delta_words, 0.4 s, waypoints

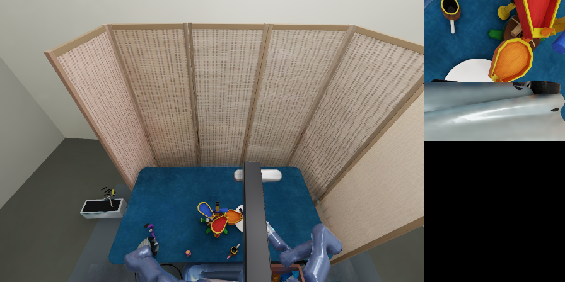R 203 1106 443, -29 95 12, -66 -29 69, 20, tips -32 87 128, -31 129 131, -28 83 92, -42 84 79, -72 97 93. L -336 1254 326, 60 69 41, -54 -3 84, 4, tips 15 89 119, 12 117 120, 15 85 84, 29 85 71, 58 99 87. Camera 1302, 0 72 70, 100 0 0

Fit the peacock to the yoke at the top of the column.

R right 95 down 33 near 54 cw 21 tipleft 18 open 6t500500500 L close 4t500500500i500500500l500500500
